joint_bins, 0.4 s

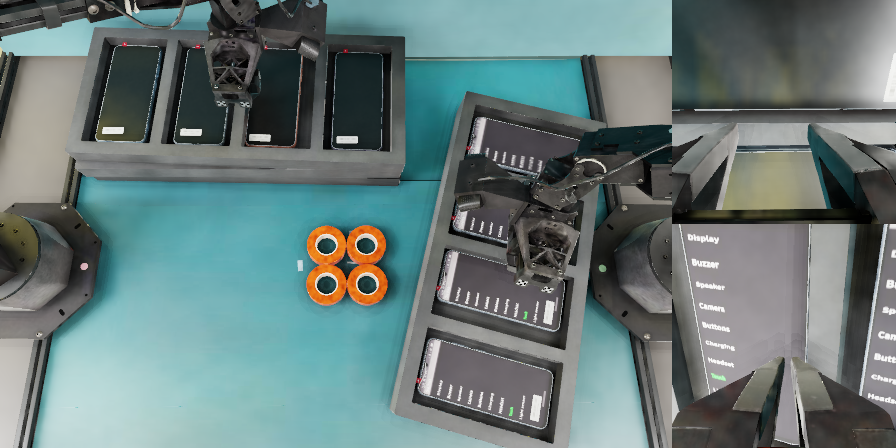R joints -17 -14 52 25 55 -18, -1 -233 75, -32 10 -94, 91 -24 -34, 3. L joints 39 15 5 0 70 41, 259 140 110, -1 1 -100, -100 3 1, 38. Camera -136 5 694, 29 1 -96, 0 -100 -1

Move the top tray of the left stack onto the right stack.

128 121 112 117 152 129 11 127 120 127 130 132 115 158
